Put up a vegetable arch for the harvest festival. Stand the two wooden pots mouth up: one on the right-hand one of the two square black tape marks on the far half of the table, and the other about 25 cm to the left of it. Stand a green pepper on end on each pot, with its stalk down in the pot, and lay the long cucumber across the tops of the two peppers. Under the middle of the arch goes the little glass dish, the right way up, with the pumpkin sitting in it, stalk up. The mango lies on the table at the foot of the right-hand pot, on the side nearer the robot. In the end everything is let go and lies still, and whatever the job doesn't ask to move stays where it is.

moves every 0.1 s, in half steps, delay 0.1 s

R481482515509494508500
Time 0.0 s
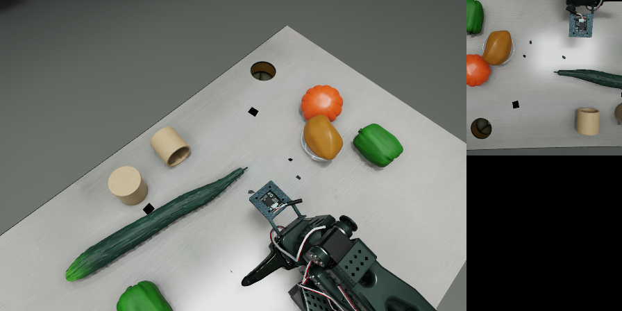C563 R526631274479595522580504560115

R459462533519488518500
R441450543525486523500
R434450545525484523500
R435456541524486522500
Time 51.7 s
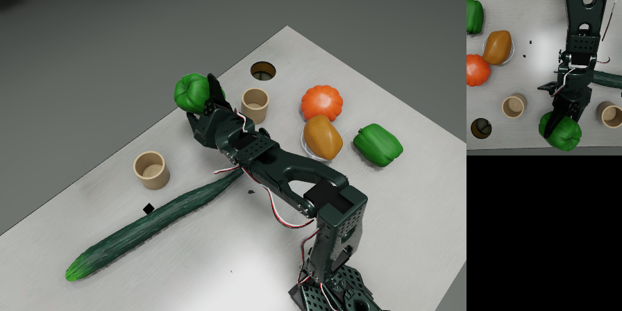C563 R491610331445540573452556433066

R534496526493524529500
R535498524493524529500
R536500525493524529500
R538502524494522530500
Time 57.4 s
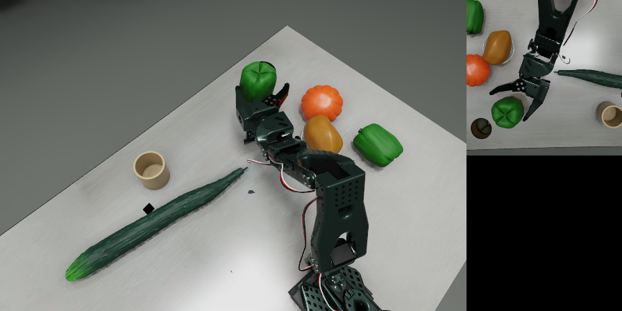C563 R514610343465516592406498465084

R533440479478506482500
R534442490479506478500
R533452500479506478500
R533462500478506480500
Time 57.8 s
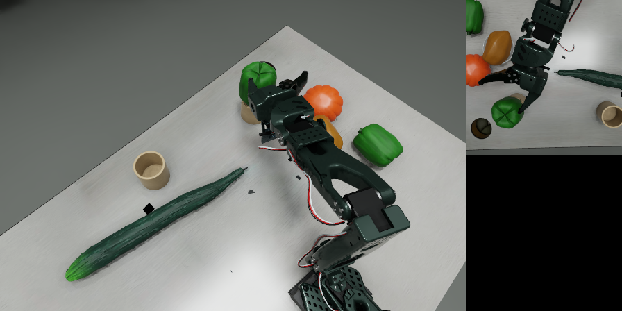C563 R520601339472539588406506467084

R535472494475504480500
R535488489472504480500
R533496487471502481500
R533500485469502480500
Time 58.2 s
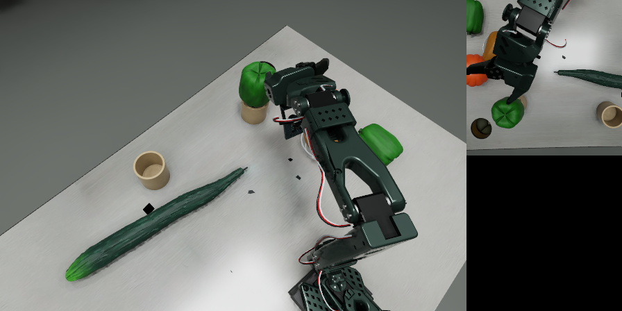C563 R528598337482560578406513468084

R536498482470502483500
R536506476468500484500
R534510475470500486500
R531528469466498487500
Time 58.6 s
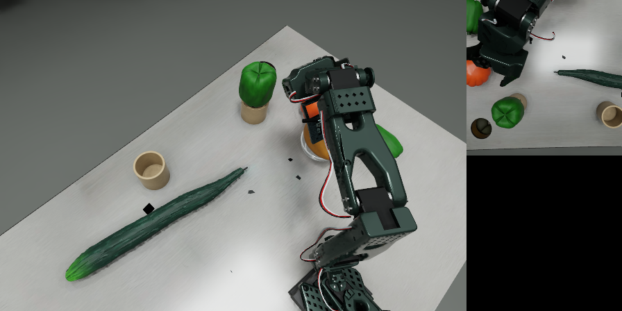C563 R536599332491578561408517465084

R531542466463498487500
R528546463466498490500
R524544465471498493500
R519536471479498494500
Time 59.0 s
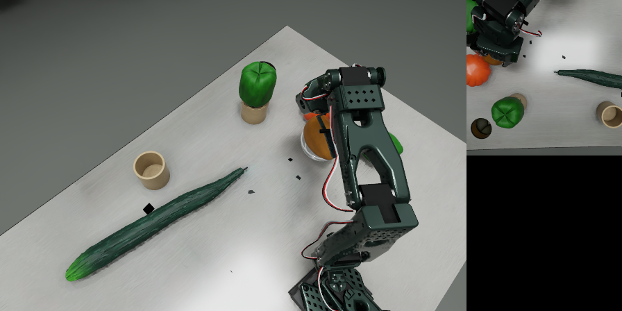C563 R542608325497591541410515460084

R513530480484498496500
R509528484489498498500
R507524487491500498500
R505518491493500499500
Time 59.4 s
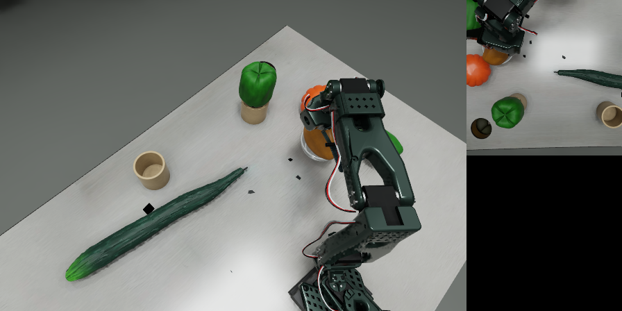C563 R544613321498595532410513458084

R504514493
R504514493496498499500
R504514493
R504512496496500499500
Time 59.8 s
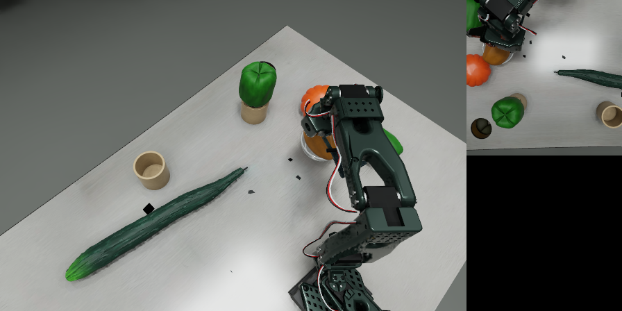C563 R545616320499596529411512457084

R503512494
R501508496
R500504497
hold
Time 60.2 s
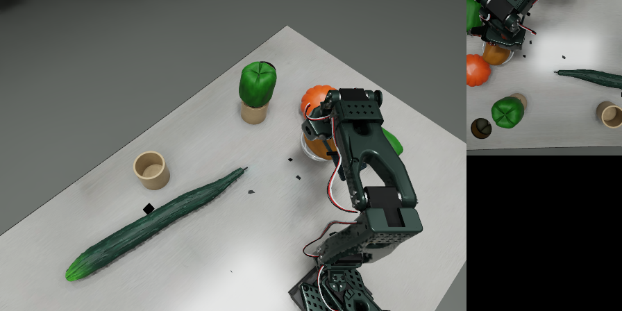C563 R545617319499596527410511457084

hold
R503530506497500500500
R506560508494502500500
R506564503493502499500
R504554504
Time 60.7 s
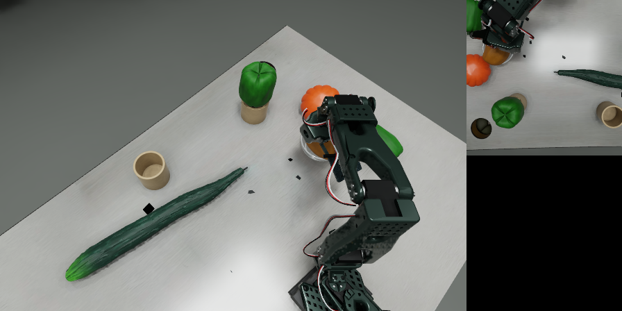C563 R546625321500596527410511458084

R504540504
R504532498497502500500
R501514499500502500495
R500506497497500500495
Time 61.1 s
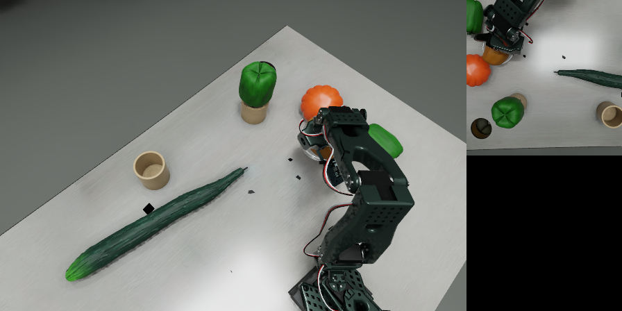C563 R547631322500596527410511458083

R500502500497500500493
R500502500500500500493
R500502500500500500493
R499502499500500500493
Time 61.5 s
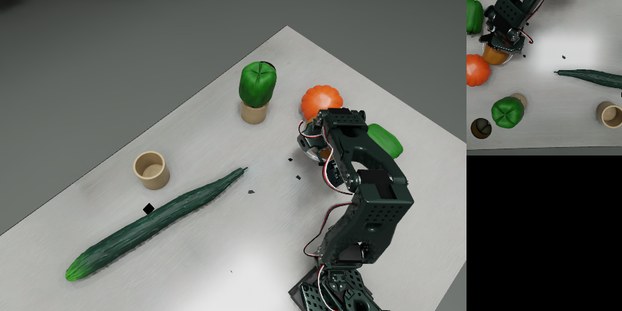C563 R547632321500597526410511458073

R500500500500500500493
R500500500500500500493
R500500500500500500493
R500500500500500500493
